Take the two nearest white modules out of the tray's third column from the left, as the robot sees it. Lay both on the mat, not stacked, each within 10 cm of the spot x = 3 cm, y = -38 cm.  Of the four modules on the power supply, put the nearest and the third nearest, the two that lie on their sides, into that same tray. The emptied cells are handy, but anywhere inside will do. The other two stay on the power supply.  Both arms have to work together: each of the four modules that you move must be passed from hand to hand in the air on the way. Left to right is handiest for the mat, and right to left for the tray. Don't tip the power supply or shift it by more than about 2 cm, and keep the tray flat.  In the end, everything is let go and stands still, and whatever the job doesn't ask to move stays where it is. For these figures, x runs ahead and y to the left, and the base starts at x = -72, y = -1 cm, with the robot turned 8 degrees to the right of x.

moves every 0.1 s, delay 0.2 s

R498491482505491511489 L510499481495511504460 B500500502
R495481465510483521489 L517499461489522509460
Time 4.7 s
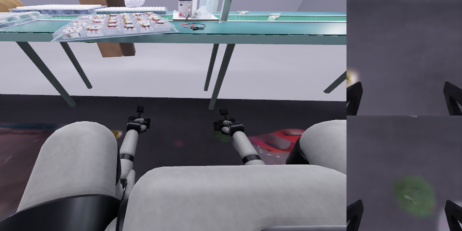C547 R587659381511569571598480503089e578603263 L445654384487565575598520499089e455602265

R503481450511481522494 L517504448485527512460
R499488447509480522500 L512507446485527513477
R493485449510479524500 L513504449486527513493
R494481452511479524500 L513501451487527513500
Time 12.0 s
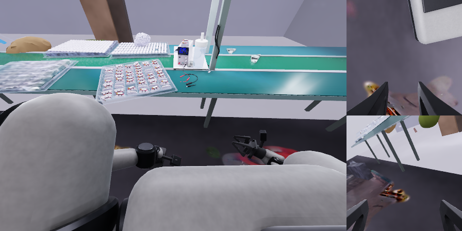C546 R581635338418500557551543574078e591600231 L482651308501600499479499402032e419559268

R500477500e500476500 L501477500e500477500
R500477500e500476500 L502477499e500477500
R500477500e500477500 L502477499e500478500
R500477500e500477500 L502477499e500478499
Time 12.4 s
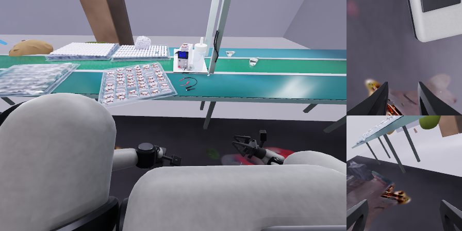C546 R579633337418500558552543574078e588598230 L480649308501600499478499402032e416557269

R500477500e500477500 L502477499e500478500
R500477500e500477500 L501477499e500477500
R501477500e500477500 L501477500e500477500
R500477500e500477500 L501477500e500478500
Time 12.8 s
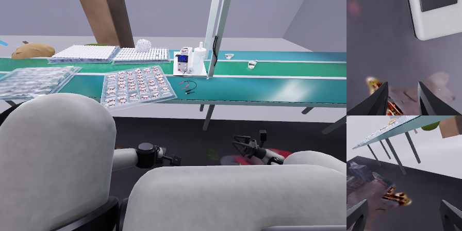C547 R581635334418500558552543574078e590599227 L482651304501600499479499402032e418558265

R500477500e500477500 L502477499e500478499
R500483500e500483500 L502483499e500484500
R500490500e500489500 L501490499e500490500
R500496499e500495500 L501495499e500495499
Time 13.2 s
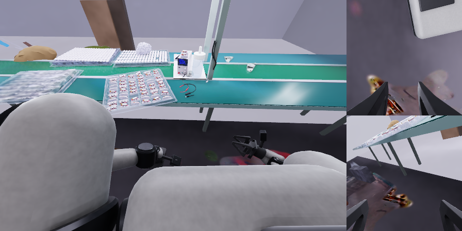C546 R580632338418500558552543574078e588598231 L481648309501600499478499402032e417557270

R500497499e500496500 L501497500e500497499
R500498500e500496501 L501497500e500497499
R500498500e500496501 L501497499e500497499
R500498500 L501497499
R500497500 L501497500
R500497500 L501497500
R500498500 L500497500
R500498500 L501497500
R500497500 L500498500
R500497500 L500498500
R500497500 L500498500
R500497500 L500498500
R500498500 L500497500
R500498500 L500497500
R500497500 L500497500
R500497500 L500498500
R500498500 L500498500
R500498500 L500497500
R500497500 L500497500
R500497500 L500498500
R500498500 L500497500
R500498500 L500497500
R500497500 L500497500
R500497500 L500498500
R500498500 L500498500
R500498500 L500497500
R500497500 L500497500
R500497499 L500498500
R500491500e500490500 L500491500e500491500
R500484500e501483500 L500483500e500483500
R500478500e501478500 L500479500e500478500
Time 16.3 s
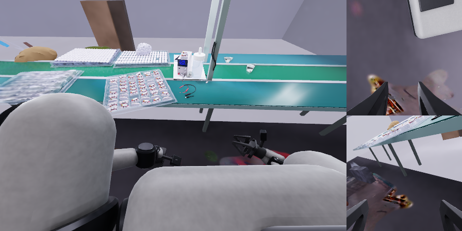C546 R581636336418500557552543574078e591601229 L483652306501600499479500402032e419560267

R500477500e500477500 L500477500e500477500
R500476500e500477500 L500477500e500477500
R500477500e500477500 L500477500e500477500
R500477500e500477500 L500477500e500477500
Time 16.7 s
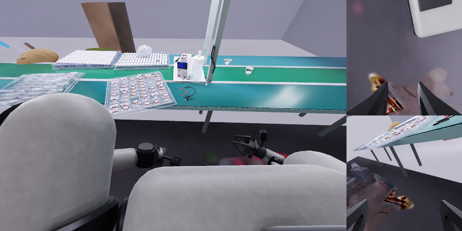C545 R582631339417500556551543575078e593596231 L484647307501600499480500402032e420555268

R500477500e500477500 L500477500e500477500
R500477500e500477500 L500477500e500477500
R500477500e500477500 L500477500e500477500
R500477500e500477500 L500477500e500477500
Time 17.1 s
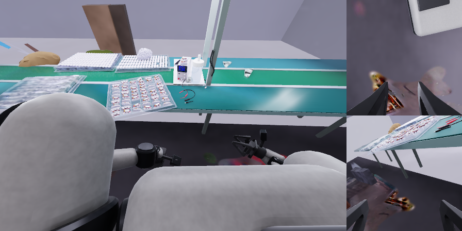C546 R581634338418500558552543574078e590598230 L482650308501600499478500402032e418558270

R500477500e500477500 L500477500e500477500
R500477500e500477500 L500477500e500477500
R500477500e500477500 L500477500e500476500
R500477500e500477500 L500476500e500476500
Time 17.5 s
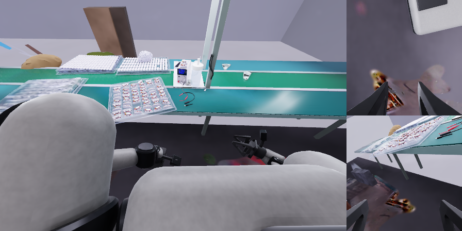C546 R585638336418500558552543574078e594602229 L486653307501600499478500402032e422561268

R500477500e500477500 L500476501e500477500
R500476500e500477500 L500477500e500477500
R500477500e500477500 L500477500e500477500
R500476500e500477500 L500476500e500477500
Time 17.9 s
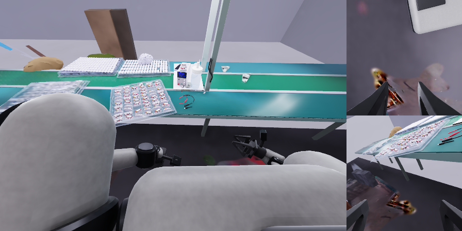C546 R583632341418500557552543574078e593597233 L484648310501600499479500402032e420556271

R500476500e500477500 L500477500e500477500
R500476500e500476500 L500477500e500476500
R500477500e500476500 L500476500e500476500
R500477500e500477500 L500476500e500477500
